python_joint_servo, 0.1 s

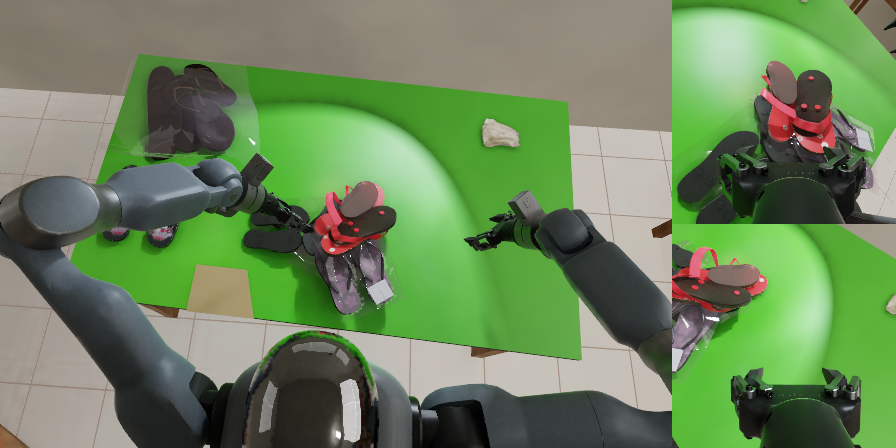R joints -92 -18 40 104 75 -32 -24, 457 -358 157, 32 28 -90, 67 -75 0, 86. L joints -67 -56 127 -104 -122 20 19, 453 84 152, 8 -52 -85, -67 -66 34, 100. Camera 45 -17 1257, 34 1 -94, 7 -100 1
right.servo_j([-1.614, -0.317, 0.697, 1.817, 1.301, -0.555, -0.424])
right.gripper.move(0.086)
left.servo_j([-1.171, -0.986, 2.219, -1.810, -2.132, 0.355, 0.329])
left.gripper.move(0.100)

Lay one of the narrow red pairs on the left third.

left.servo_j([-1.080, -1.032, 2.108, -1.781, -2.138, 0.351, 0.313])
